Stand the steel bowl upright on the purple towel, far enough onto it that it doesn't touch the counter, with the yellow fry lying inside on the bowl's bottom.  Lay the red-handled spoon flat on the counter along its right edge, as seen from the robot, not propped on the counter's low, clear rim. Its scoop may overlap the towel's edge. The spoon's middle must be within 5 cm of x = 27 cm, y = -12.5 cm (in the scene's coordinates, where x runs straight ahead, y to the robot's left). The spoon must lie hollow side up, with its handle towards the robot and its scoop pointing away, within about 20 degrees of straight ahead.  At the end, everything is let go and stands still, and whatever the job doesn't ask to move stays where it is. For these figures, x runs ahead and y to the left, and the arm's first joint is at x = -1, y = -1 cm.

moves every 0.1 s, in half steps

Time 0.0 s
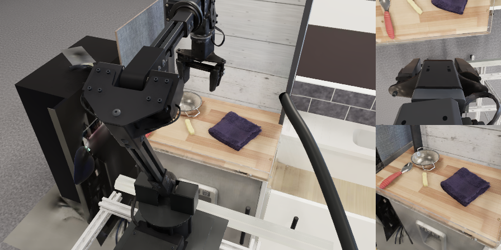C540 R507584386501600499411501546056

R504518525501498503474
R506534551504494508474
R506534547502494507485
R505538549500494511500
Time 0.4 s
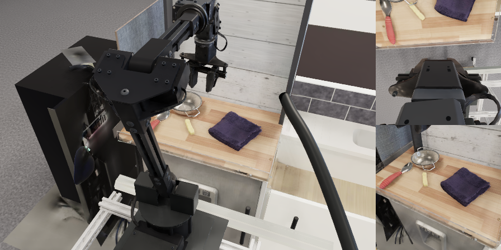C540 R509589392497600499410498543031

R506540558506490513500
R509542561506490513500
R508542563503492514500
R508544565503492514500
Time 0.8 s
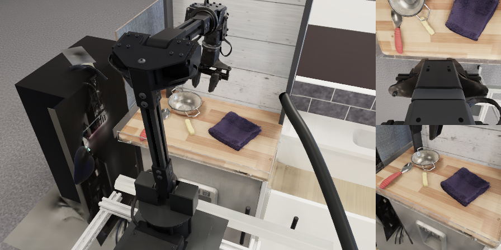C540 R511597404488599501407489536031

R508544563506490513500
R509544561506490513500
R508544563505492515500
R508544563503492514500
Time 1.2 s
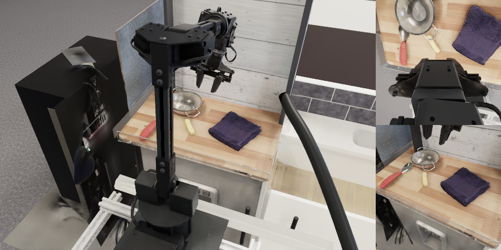C540 R513605415479598503406479528031

R507546562504490512500
R506548564506490513500
R505548560506492513500
R499552549504492512500
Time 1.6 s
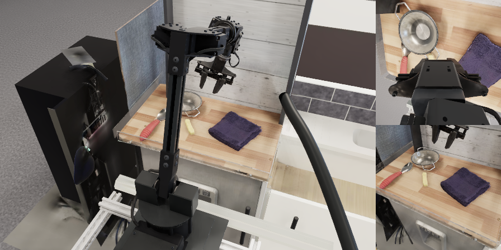C540 R515614426470595504407470520031

R492552538502494511500
R489544530503494510500
R490536526504496506500
R492526521502498505500
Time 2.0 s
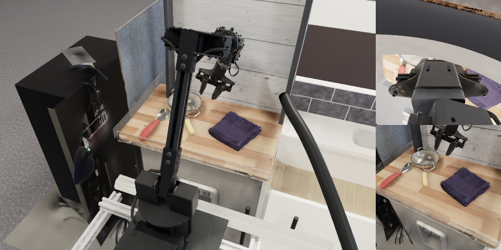C540 R515621431465594504408465516031

R488524515
R488522510
R486518510
R486518510
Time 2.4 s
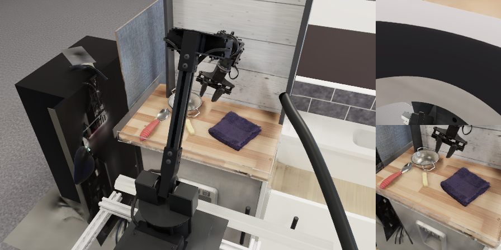C540 R515624432465593505408464517031

R484518509
R483520506
R483518506501498503500
R486512508
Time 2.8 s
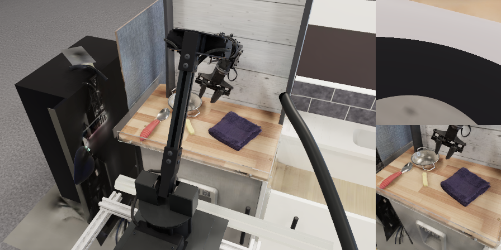C540 R515626433465593506408464516031

R487508506
R489504507
R489504507
R489504507
R490504505
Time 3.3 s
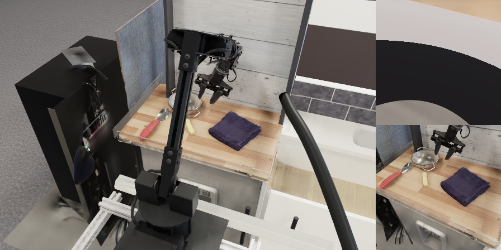C540 R514627434464593506408464516031

R490504503
R495502502
hold
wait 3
R491512501500498500500
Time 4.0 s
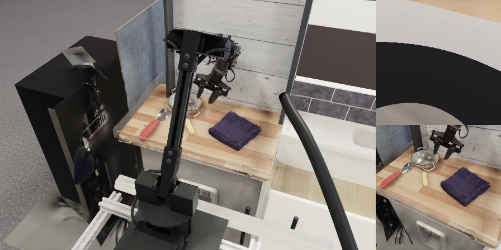C540 R513627434464593506408464515031

R484522503
R482524502500496500500
R485522499
R493516497500496500500
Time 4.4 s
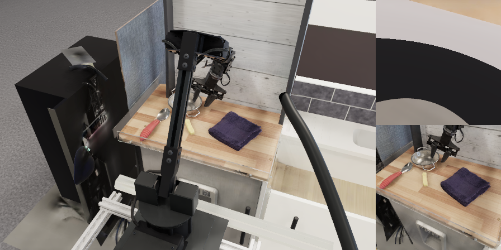C540 R511631435464593506408464513031

R494514498
R493514497
R494516498
R493516497
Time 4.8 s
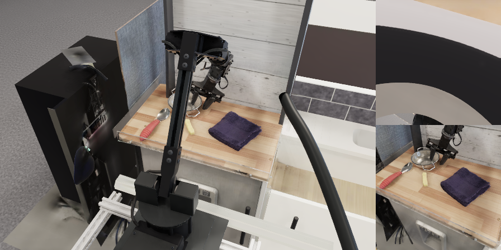C540 R510634435464593506408464512031

R496512499
R496506499497500501469
R498502499500500500469
R499500497500500500483
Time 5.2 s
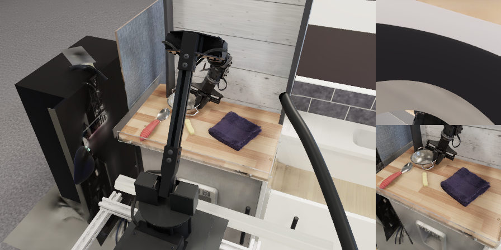C540 R509634436463593506408463512006

R501502498498500499495
R501502498498500499495
R499502497500500500495
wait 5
R505472493500502500495
R512446490500506500495
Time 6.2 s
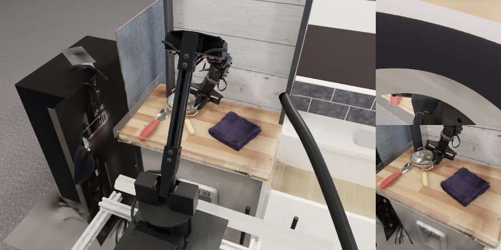C540 R508634434463593505408463513006

R528452472498522499495
R546454462503534499495
R539472470503524499495
R543482471503526497495
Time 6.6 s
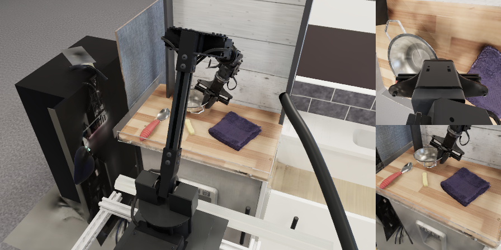C540 R514628427464593509411463528006

R548486458503534499495
R533486470502524501495
R544484469504528500495
R547486460504534500495
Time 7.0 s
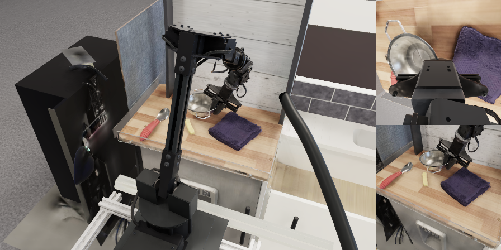C540 R520628420467593515417464543006

R535486470503526499495
R541488470503528499495
R547488460503534499495
R535488468503526499495
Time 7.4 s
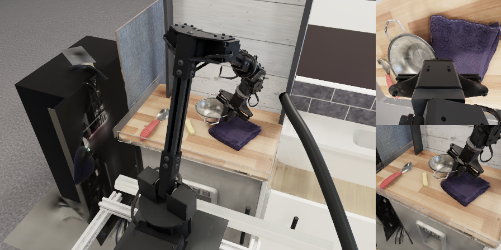C540 R527627412471593521427464558006

R540490468504526500495
R540494466504530500495
R538494467503526499495
R533502476503520499495
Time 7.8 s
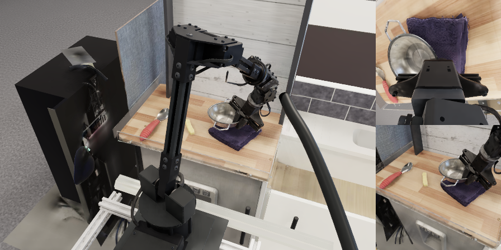C540 R533627406474593525436464568006

R523508483503514499495
R521510484503510499495
R518510485502510501495
R516506491503508499495
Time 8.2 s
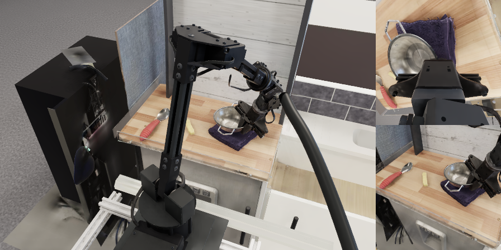C540 R536629404477593528442463573006

R510506495
R506508500
R504512501
R506514500
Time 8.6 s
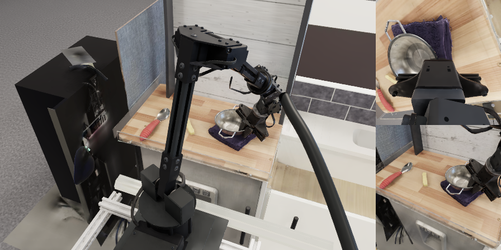C540 R536631403478593529442463573006

R504512500
R506504500500502500519
R504502500499500502519
R504502500500500500514
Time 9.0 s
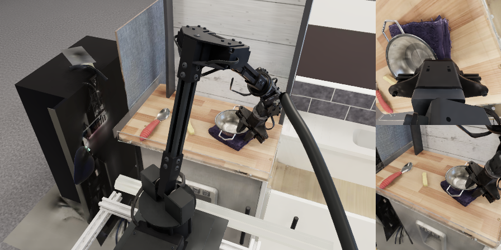C540 R536633403478593529443463573022

R506498502
R506498500
R504498500
R504496501
R504498501
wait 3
R508468490
R516436480
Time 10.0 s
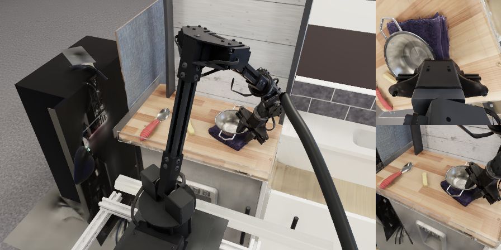C540 R536631401475593527443463573023

R504434484500488496500
R491438495500478489500
R471462508498468489500
R459478519499464487500
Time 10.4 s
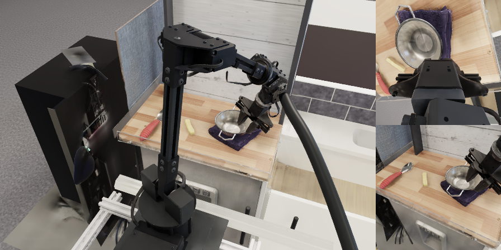C540 R535622399477595523432468566023

R451490522498462489518
R452496520498462489518
R454500521496462488510
R452500520496460488500
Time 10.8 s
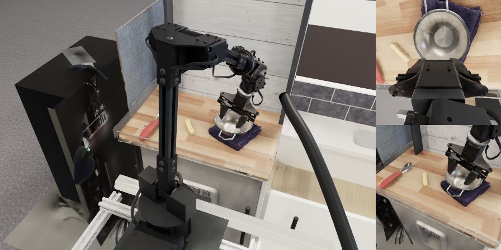C540 R527621403480597515415475546040

R452500520496460488500
R454502521499462487500
R453502523499462487500
R454500521498462489500
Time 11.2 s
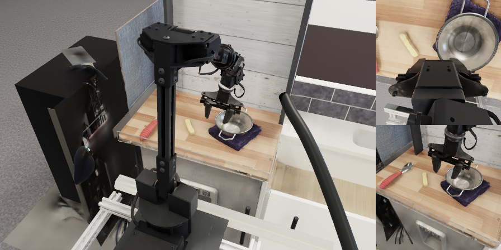C540 R518622407485599508404484524040

R452502520498462489500
R452506520496462488500
R452508520496462488500
R454510521496462488500
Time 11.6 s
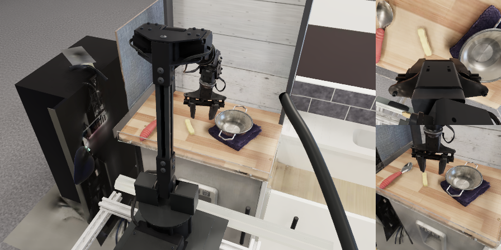C540 R511623409491600503400491502040

R459516519498464489500
R466520517497468490500
R472518513496474492500
R481518510500484496500
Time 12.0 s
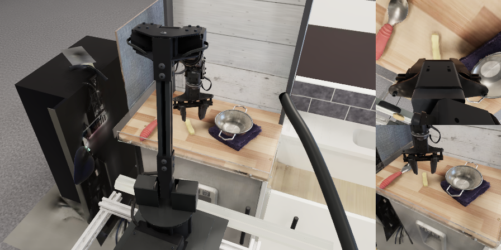C540 R505626412498600499402498481040

R489516507501492498500
R492516504499494497500
R492516504499494497500
R491518501498494499500
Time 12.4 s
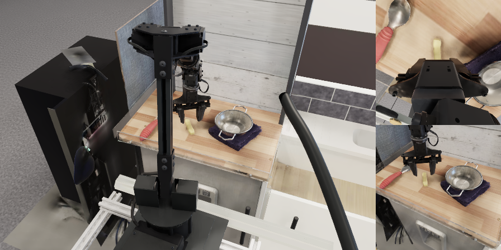C540 R504629414499600500402499478040

R491516501498494499500
R493514502499494497500
R493510502
R493504502
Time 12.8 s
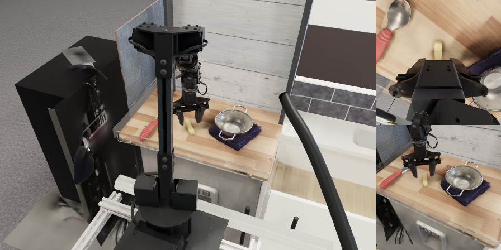C540 R503631414500600500403500476040

R496502500
hold
R496502500
hold
hold
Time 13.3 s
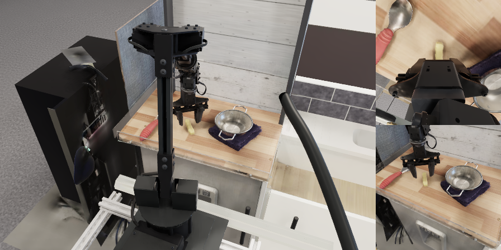C540 R503631414500600500403500475040

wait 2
R500510500
R502520501
R502524501
R503520499
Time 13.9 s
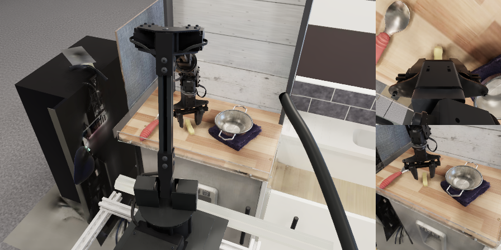C540 R503634415501600501403501475040

R503512499
R501510498
R501514498
R501516496
